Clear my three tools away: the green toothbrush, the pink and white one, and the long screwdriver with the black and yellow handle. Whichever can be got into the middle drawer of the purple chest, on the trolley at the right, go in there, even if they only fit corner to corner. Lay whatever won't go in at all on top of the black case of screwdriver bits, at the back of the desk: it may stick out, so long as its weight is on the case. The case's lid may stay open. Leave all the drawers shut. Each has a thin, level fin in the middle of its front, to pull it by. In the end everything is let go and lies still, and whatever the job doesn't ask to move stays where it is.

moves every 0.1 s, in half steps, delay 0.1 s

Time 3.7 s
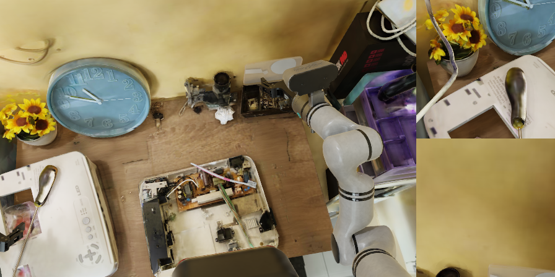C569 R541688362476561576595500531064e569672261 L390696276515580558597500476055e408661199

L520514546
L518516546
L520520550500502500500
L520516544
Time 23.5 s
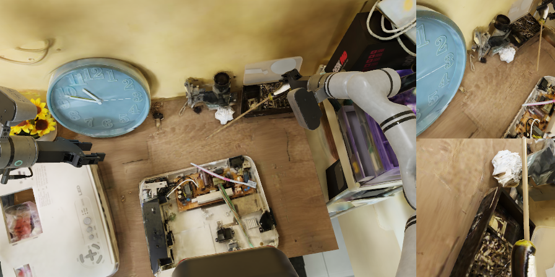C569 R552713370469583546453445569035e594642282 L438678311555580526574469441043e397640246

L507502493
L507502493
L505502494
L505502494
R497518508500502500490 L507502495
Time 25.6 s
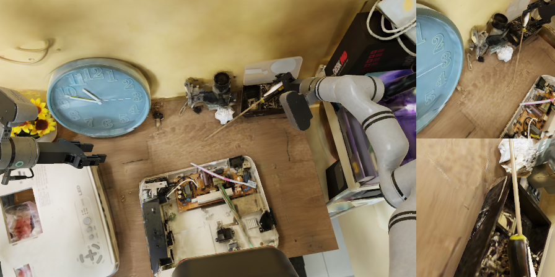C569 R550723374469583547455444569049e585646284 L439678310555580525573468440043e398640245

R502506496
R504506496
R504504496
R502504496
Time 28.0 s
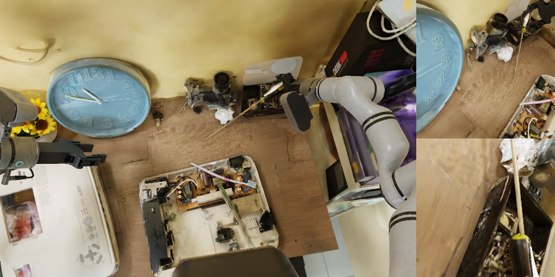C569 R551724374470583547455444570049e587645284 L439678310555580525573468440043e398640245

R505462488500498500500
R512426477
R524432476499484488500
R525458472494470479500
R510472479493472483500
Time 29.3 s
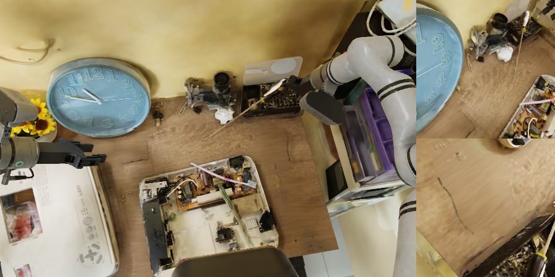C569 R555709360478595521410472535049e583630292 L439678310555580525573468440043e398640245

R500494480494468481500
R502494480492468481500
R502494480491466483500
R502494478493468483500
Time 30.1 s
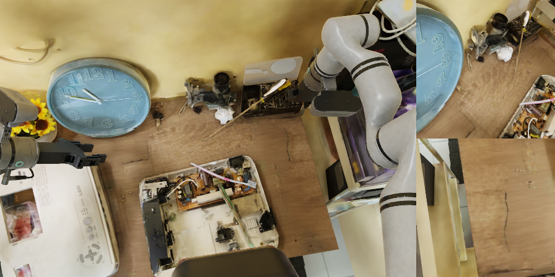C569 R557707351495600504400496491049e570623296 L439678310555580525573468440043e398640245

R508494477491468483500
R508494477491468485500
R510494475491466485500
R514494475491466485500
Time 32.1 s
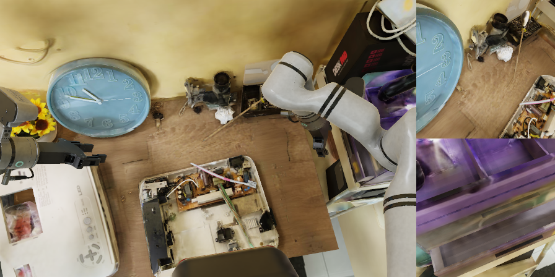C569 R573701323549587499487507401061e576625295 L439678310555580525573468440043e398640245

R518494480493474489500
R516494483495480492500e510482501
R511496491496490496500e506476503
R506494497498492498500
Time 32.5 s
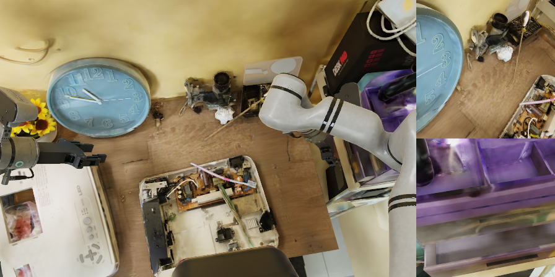C569 R575700319553584502499503400061e577624295 L439678310555580525573468440043e398640245

R507496495496488496500
R509496489495484493500
R509496487497484494500
R509496491497488494500e502480502
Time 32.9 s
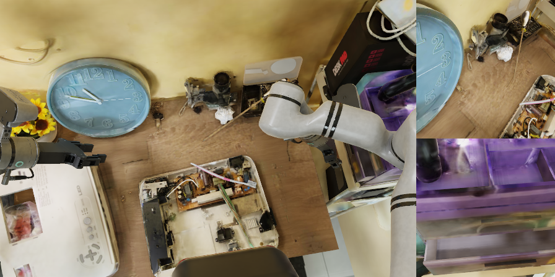C569 R576700317556582506510500401061e578622295 L439678310555580525573468440043e398640245

R508498497e500480502
R500496502
hold
hold
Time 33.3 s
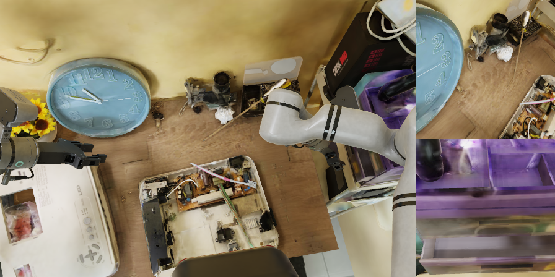C569 R577699317557582506512499401061e576621295 L439678310555580525573468440043e398640245

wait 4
R499500508503494490500
R499500516504486478500
R497502516504484478500
R499502514504486482500
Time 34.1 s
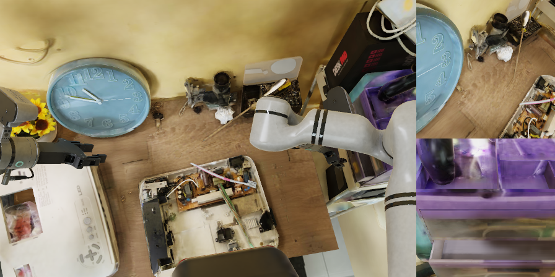C569 R577699319565575512519500402061e573622296 L439678310555580525573468440043e398640245

R507500509503492490500e482490504
R510500505e496482502
R512498505500498498500
R514500503
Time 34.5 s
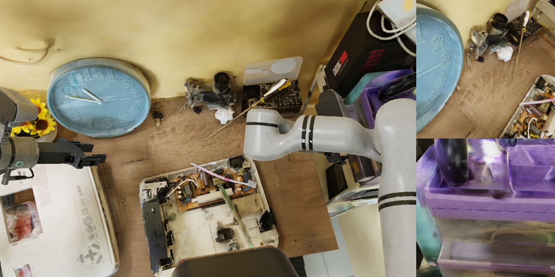C569 R580699321569571516522500402061e570621297 L439678310555580525573468440043e398640245

R512502503
R510502501
R504502500
hold
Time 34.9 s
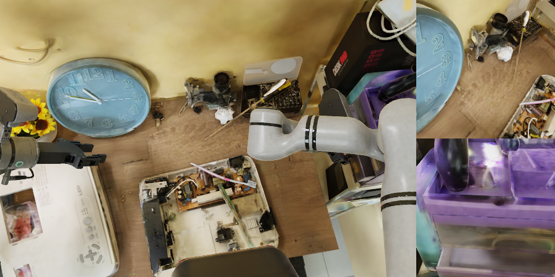C569 R581699321569571516523500403061e571621296 L439678310555580525573468440043e398640245

hold
R504502500
R508502501
R508502501
R506502501
R506502501
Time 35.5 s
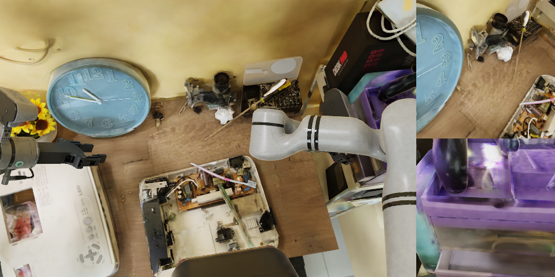C569 R582699321569571516522500403061e572621296 L439678310555580525573468440043e398640245

R506500501
R506500501
R506502501
R506502501
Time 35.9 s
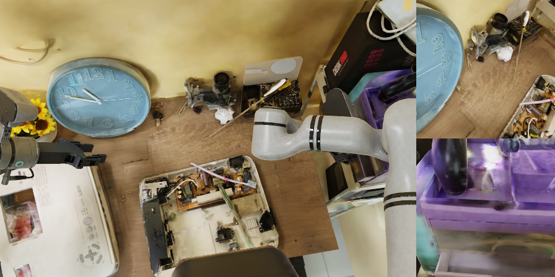C569 R583699321569571516522500403061e573621296 L439678310555580525573468440043e398640245

R506500501
R508500501
R508500501
R504500504
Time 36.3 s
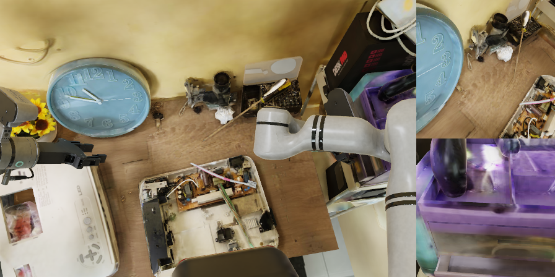C569 R584699322569571516523500403061e574620296 L439678310555580525573468440043e398640245

R501500508
R501500510500504500500
R499500510500506500500
R501502506500512500500
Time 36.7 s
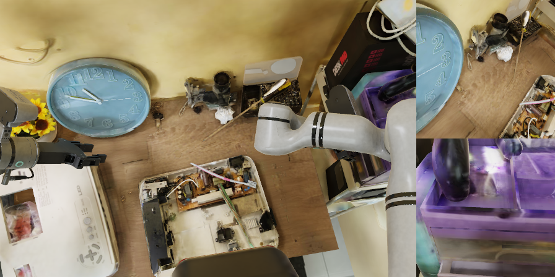C569 R585699323569571513520499402061e573620296 L439678310555580525573468440043e398640245

R500500500500500500500
R500500500500500500500
hold
hold
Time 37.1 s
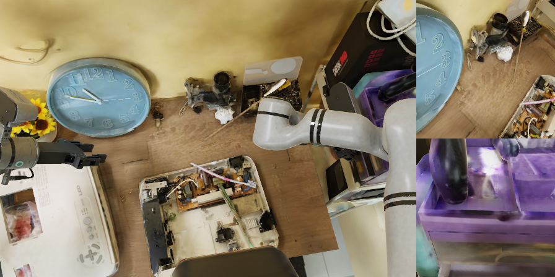C569 R586699323570570511517499401062e573621296 L439678310555580525573468440043e398640245

hold
hold
R500502500500504500500
R504502500502510502500
R502502498502506502494
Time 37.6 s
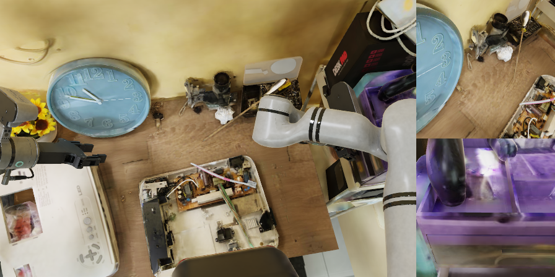C569 R586699323570571510514500401062e572621296 L439678310555580525573468440043e398640245

R500500498500502500494
R500500498500500500485
R500500500500500500487
R500500500500500500488
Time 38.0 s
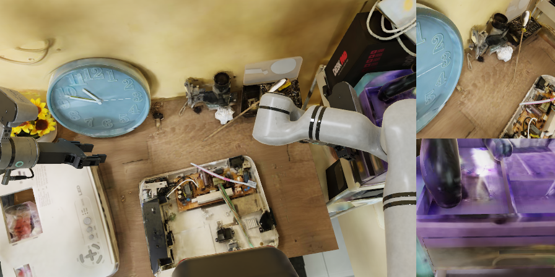C569 R586699323570571509513500401058e571621296 L439678310555580525573468440043e398640245

R500500500500500500488
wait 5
R470500497
R440500493
R444500493
R444500493
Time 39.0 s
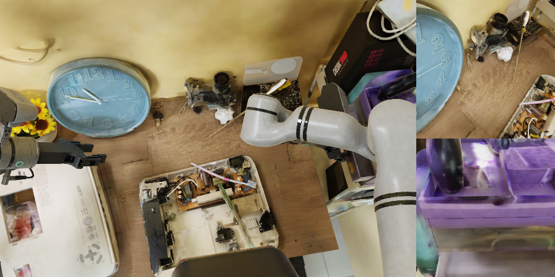C569 R577699321570571509513500401058e564622297 L439678310555580525573468440043e398640245

R438500493
R444500493
R454500494
R458500496e456490496
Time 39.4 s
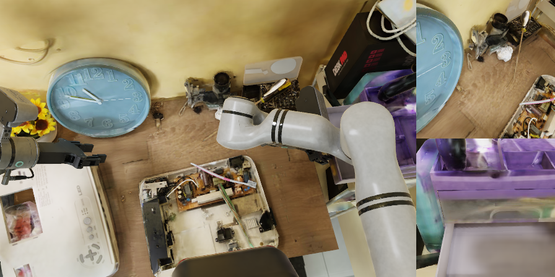C569 R567699320570571509513500401058e555623296 L439678310555580525573468440043e398640245

R462500497e460488496
R468500497
R476500498
R482500498
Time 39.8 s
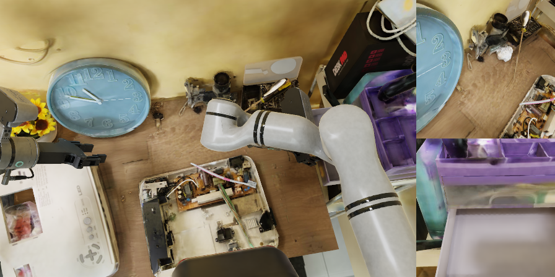C569 R562699320570571509513500401058e550622296 L439678310555580525573468440043e398640245

R484500499
R484500499
R484500499
R484500499
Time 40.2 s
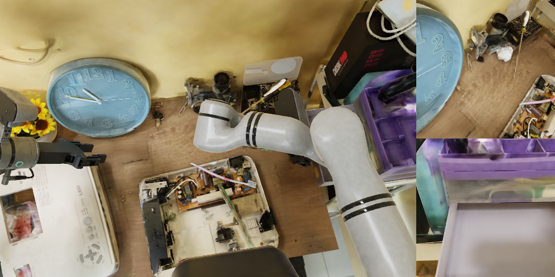C569 R558699319570571509513500401058e547623295 L439678310555580525573468440043e398640245

R488500499
R492500499
hold
hold
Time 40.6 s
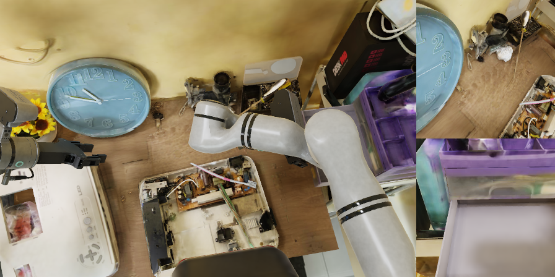C569 R557699319570571509513500401058e545623295 L439678310555580525573468440043e398640245

hold
hold
R500500500500500500514
R500502500500500500507
R472496498500502502505
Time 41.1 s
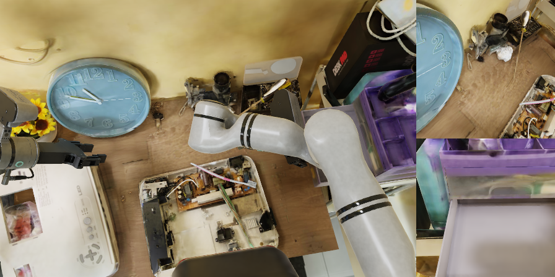C569 R556699319570571509512500401063e543623294 L439678310555580525573468440043e398640245

R446492495501504506500
R430502492503508514495
R428512494502512522495
R450510498503510516500
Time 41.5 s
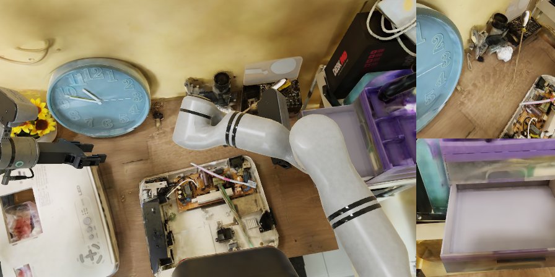C569 R544700318563577506507502400060e538622292 L439678310555580525573468440043e398640245

R452510498503512516493
R436516494502514522494
R448512497502510518500
R450512498502510518494
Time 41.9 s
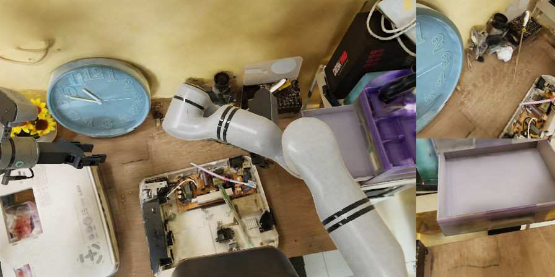C569 R534702318553585503499504400054e535621291 L439678310555580525573468440043e398640245

R438514497502514524494
R448512495502512518500
R450510498502512518493
R436514496502514524494
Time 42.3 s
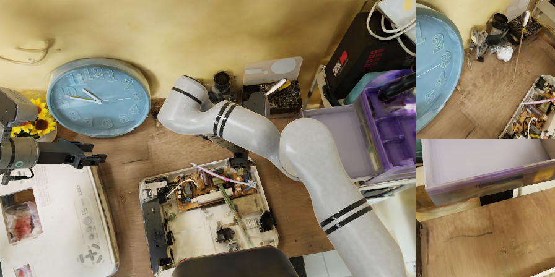C569 R522704317540592500489505401046e533621290 L439678310555580525573468440043e398640245

R450512500502512518500
R450510500502512518494
R436514496502514522494
R450512498500510518500
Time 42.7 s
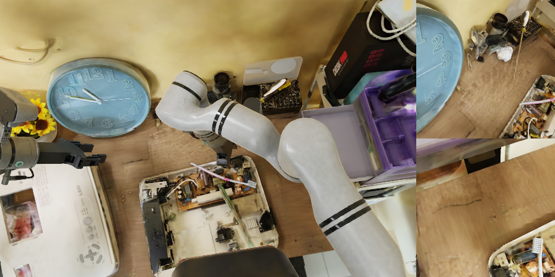C569 R510707317525597499479504402038e533621290 L439678310555580525573468440043e398640245

R452512498502510518493
R448512497502512520494
R452510498500510518500
R476506500501508508500
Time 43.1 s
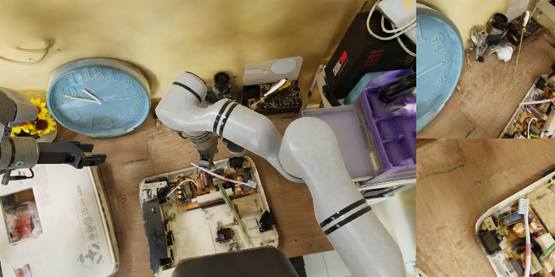C569 R499709316512599499472503404032e534622290 L439678310555580525573468440043e398640245

R480506498501506508494
R476508498501506510494
R478506502499506510500
R482504500499506506500
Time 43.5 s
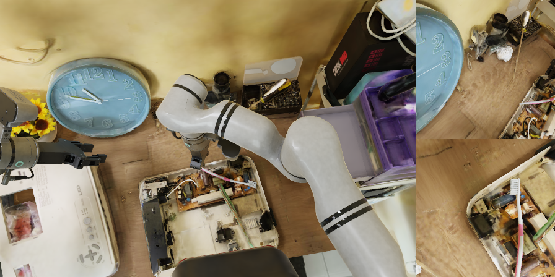C569 R494710316506600499469501405026e534622291 L439678310555580525573468440043e398640245

R486506499499506506500
R484504499501504506500
R488504501501504506500
R488504501500504504500
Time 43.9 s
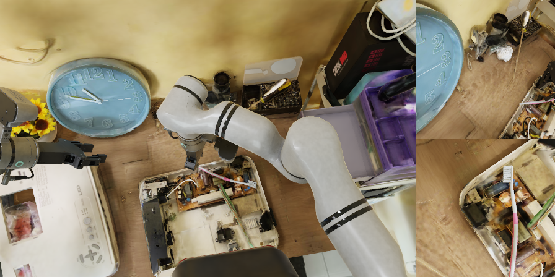C569 R491711316502600500466501406026e535623291 L439678310555580525573468440043e398640245

R492504501500504504500
R494502499
hold
hold
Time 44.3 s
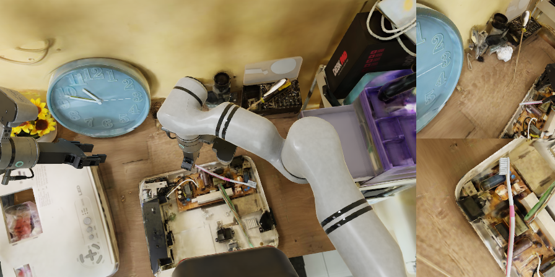C569 R490711316500600500465500406026e537624291 L439678310555580525573468440043e398640245

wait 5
R523518492500504498500
R544538484498506498500
R535528489
R535526493500504498500
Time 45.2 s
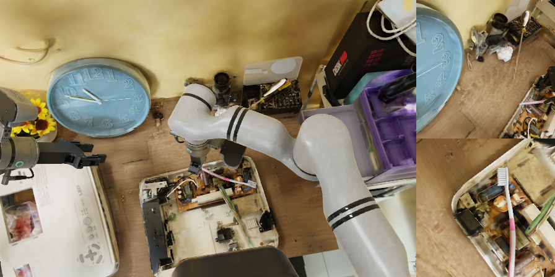C569 R496716313501600499462499408026e542627293 L439678310555580525573468440043e398640245

R537532489500504496500
R537530489
R523526492500502498500
R518528496
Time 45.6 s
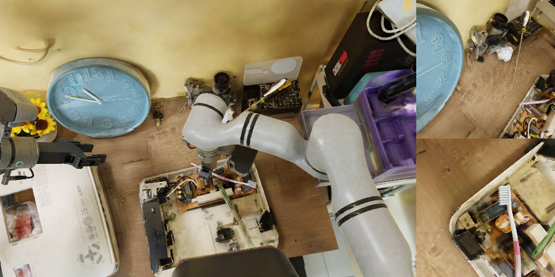C569 R502722312503600499460500409026e547630294 L439678310555580525573468440043e398640245

R514526495498502500500
R508518495
R504516496
R502516498
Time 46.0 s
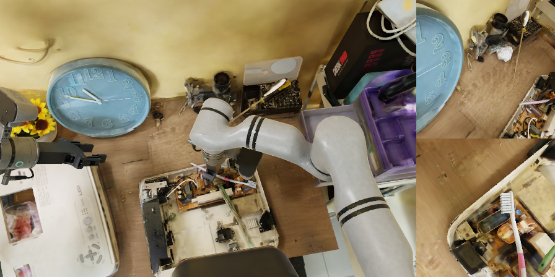C569 R503725311503600498459499409026e548632293 L439678310555580525573468440043e398640245

R500518496
R500518496
R500516496
R500514498
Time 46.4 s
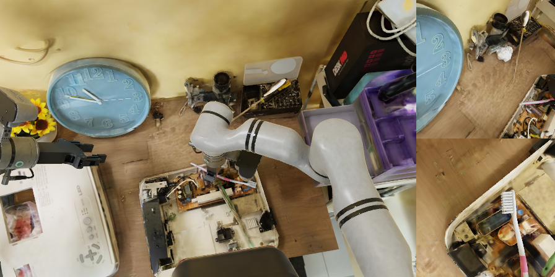C569 R503728311503600498459499409026e548634293 L439678310555580525573468440043e398640245

R500510498
R500504498
hold
hold
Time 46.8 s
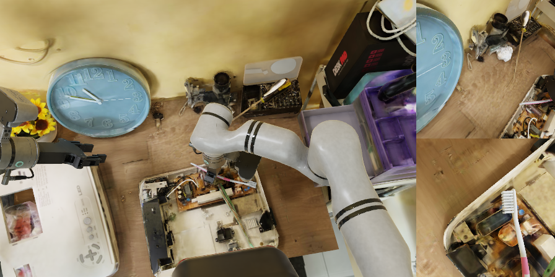C569 R503729311503600498459499409026e548634293 L439678310555580525573468440043e398640245

R500506498
R500510498
R500510496
R500510498
R500510498
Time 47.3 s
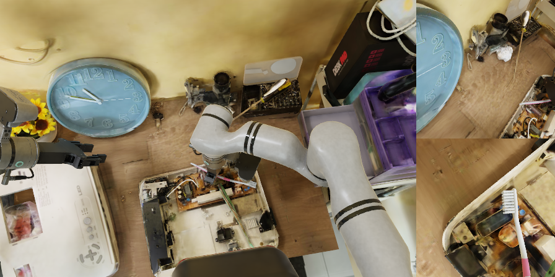C569 R503731311503600498459499409026e548635292 L439678310555580525573468440043e398640245

R500508498
R500500500
hold
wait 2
R500502500500500500490
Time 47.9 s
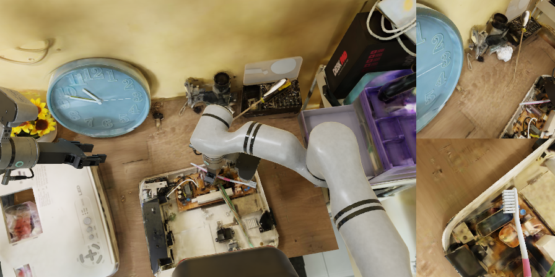C569 R503731311503600498459499409024e547635292 L439678310555580525573468440043e398640245

R500504500500500500490
R500504498500500500488
R500506498500500500493
R500504498500500500486
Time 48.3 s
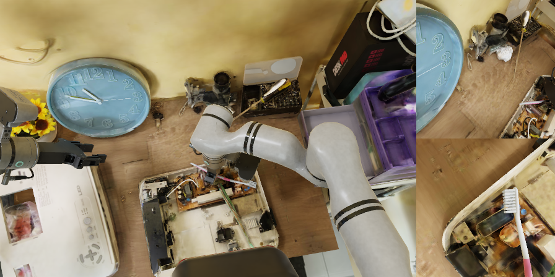C569 R503732311502600498458499409009e548636292 L439678310555580525573468440043e398640245

R500502498500500500489
R500502498500500500494
R500502500500498500494
R500500500500498500494
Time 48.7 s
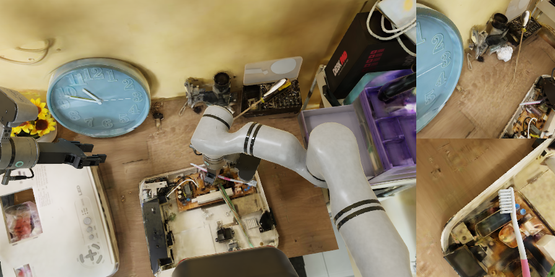C569 R503732311502600498459499409007e548635292 L439678310555580525573468440043e398640245

hold
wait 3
R504468500500502498494
R506434501
R529418509502510498494
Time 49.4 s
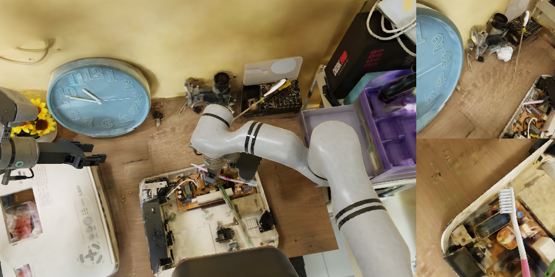C569 R504726311503600497458499409007e550632293 L439678310555580525573468440043e398640245

R555420513505520494494
R575422519505524492494
R575420517505524494494
R579420517505526492494
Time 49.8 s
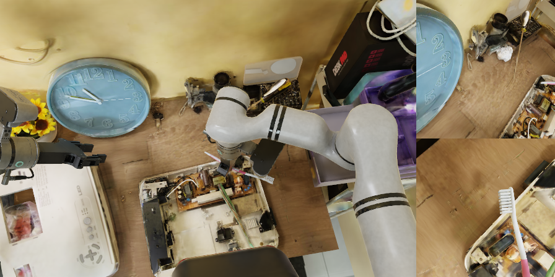C569 R518708313507600500442504419007e562622296 L439678310555580525573468440043e398640245

R579420517505526492494
R581426517506524497494e569468496
R585432518508522501494e579472489
R581448517508516505494
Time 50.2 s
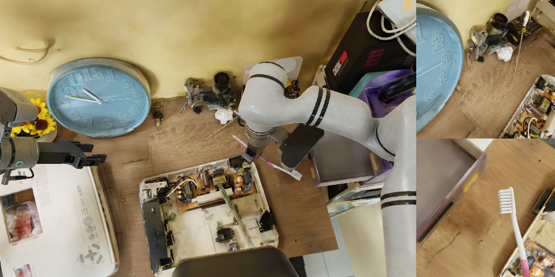C569 R532695315509600502431508428007e574616296 L439678310555580525573468440043e398640245

R573460517507510509494
R565468514507508511494
R567472516509506515494
R569476516510502519494
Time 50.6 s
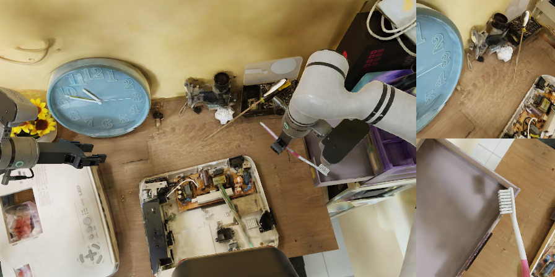C569 R546687319498600508428504431007e593612289 L439678310555580525573468440043e398640245

R569482514511504517494
R547490508505504510494
R537492507505502508494
R531490509505500510494
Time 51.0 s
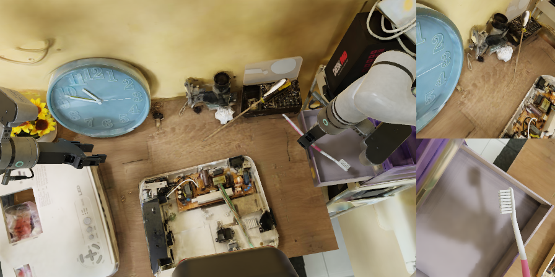C569 R555684321489599513427501432007e606611280 L439678310555580525573468440043e398640245

R536490507505502508494e535508465
R528492506503502508494e527510470
R524498502501502506494
R518496504502502504494
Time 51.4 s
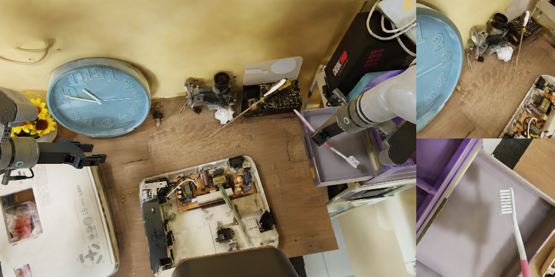C569 R561683322484597516427499432007e611612274 L439678310555580525573468440043e398640245

R516496503504500504494
R514494503
R516496501502502504494
R514496503
